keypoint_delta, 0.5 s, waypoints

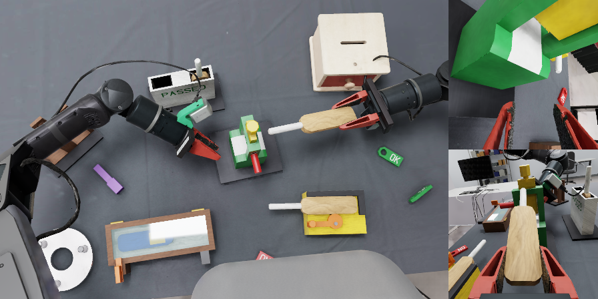R 242 763 241, -94 13 -31, -29 14 95, 38. L -24 819 177, 80 49 -34, 15 -72 -68, 31. Camera 921, 0 98 22, 100 0 0

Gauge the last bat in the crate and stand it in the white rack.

R464504461516382522530376445 L500500500501497497499503503
